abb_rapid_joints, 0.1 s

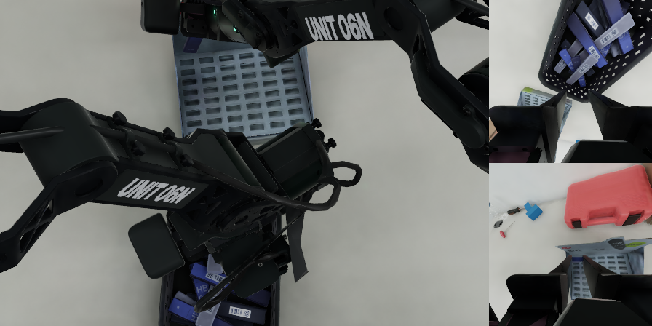R joints 33 137 87 2 6 32, 477 14 170, 59 29 -75, 11 -95 -29, 17. L joints -59 130 67 -23 -14 96, 237 4 110, 26 5 -96, -43 90 -7, 32. Camera -13 -13 838, 40 -2 -92, -2 -100 1
T_ROB_R: MoveAbsJ [32.9,136.5,86.7,1.5,6.2,32.4], vmax, fine, tool0;
T_ROB_R: g_MoveTo 17.5;
T_ROB_L: MoveAbsJ [-59.0,130.0,66.9,-22.7,-14.2,96.1], vmax, fine, tool0;
T_ROB_L: g_MoveTo 32.2;

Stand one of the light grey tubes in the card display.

T_ROB_R: MoveAbsJ [33.3,139.4,88.5,2.7,7.0,31.8], vmax, fine, tool0;
T_ROB_R: g_MoveTo 0.0;
T_ROB_L: MoveAbsJ [-58.9,131.1,67.7,-23.5,-13.6,106.1], vmax, fine, tool0;
T_ROB_L: g_MoveTo 33.1;
